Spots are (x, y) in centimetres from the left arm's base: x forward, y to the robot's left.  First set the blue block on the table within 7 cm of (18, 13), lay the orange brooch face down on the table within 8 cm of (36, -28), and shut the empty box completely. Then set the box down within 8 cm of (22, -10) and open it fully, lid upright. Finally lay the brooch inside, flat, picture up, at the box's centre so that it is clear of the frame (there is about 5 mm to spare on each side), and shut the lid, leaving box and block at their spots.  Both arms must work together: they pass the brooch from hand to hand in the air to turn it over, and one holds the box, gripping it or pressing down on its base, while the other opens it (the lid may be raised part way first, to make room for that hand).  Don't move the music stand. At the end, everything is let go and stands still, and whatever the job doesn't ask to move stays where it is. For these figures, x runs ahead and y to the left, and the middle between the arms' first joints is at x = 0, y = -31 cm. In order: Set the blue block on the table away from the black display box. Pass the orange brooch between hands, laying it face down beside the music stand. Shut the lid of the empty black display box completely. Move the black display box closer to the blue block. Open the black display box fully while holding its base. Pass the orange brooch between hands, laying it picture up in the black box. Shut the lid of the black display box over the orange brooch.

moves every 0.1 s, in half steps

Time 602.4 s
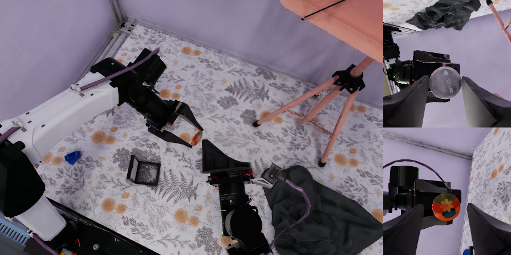C567 R510637300493494600525597507059 L501642304569566470554480582042

L501494502
L500496500
hold
hold
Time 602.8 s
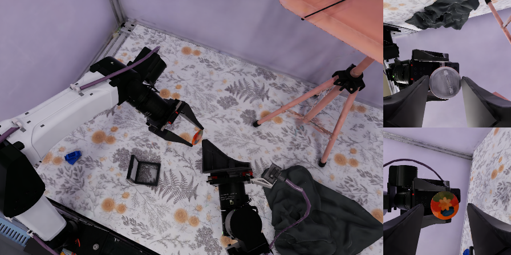C567 R510637300493494600525597507059 L501641304570565471554479582042

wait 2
R487502510
R474500522499500503500
R468502527
R466508523
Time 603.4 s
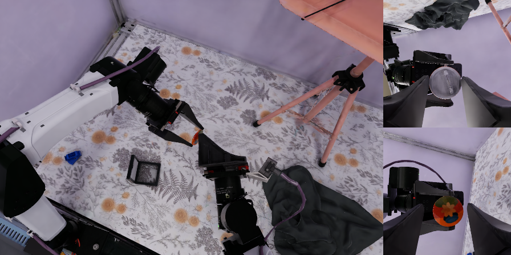C567 R507636304493493600524597509059 L501641304570566471554480582042

R476512510
R488512503
R497510499
R497508499
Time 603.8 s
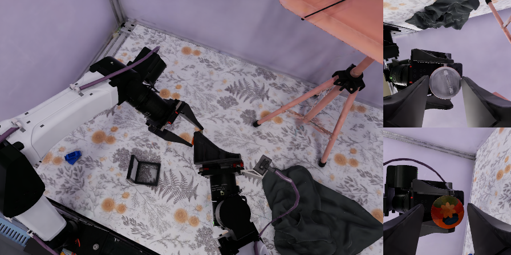C567 R505637305493493600524597508059 L501641304570566471554480582042

R497508499
R497508497
R497508497
R497506497
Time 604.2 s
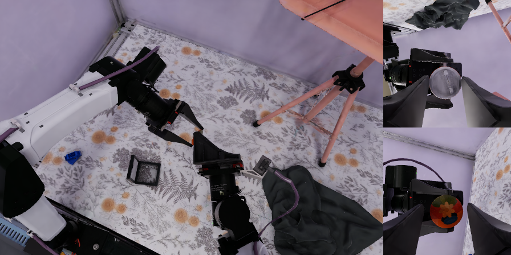C567 R505637305493494600524597508059 L501641304570566471554479582042

R497506499
hold
hold
hold
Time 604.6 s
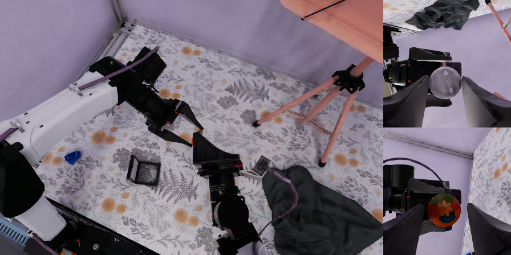C567 R505638305493495600524597506059 L501641304569566471554479582042

hold
hold
R500498500502500499474
R500498500502500499474
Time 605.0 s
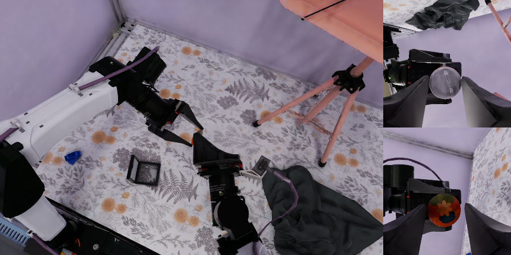C567 R505638305493495600524597506047 L501641304569566471554479582042

R500498500502500499481
R502500499502500499491
R502498499502500499491
R502500499500500500492
L500500500500500500518
